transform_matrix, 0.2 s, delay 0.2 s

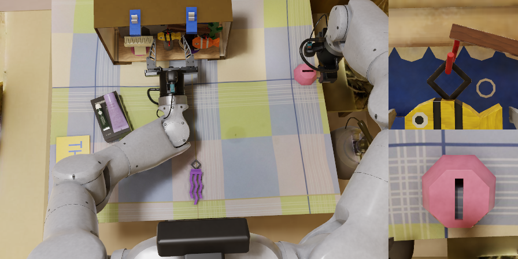R 490 -362 70, 0 0 -100, 100 -4 0, 81. L 559 57 133, 98 4 19, 4 -100 -1, 74. Camera 91 11 1116, 22 -1 -98, -5 -100 0
right matrix: 0.038 0.999 0.003 0.490 0.999 -0.038 -0.001 -0.362 0.000 0.003 -1.000 0.070; gripper: 0.081
left matrix: -0.189 0.037 0.981 0.559 -0.012 -0.999 0.036 0.057 0.982 -0.005 0.190 0.133; gripper: 0.074

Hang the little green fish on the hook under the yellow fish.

right matrix: 0.038 0.999 0.003 0.490 0.999 -0.038 0.000 -0.362 0.000 0.003 -1.000 0.070; gripper: 0.083
left matrix: -0.089 0.030 0.996 0.511 -0.007 -1.000 0.030 0.066 0.996 -0.004 0.089 0.123; gripper: 0.081
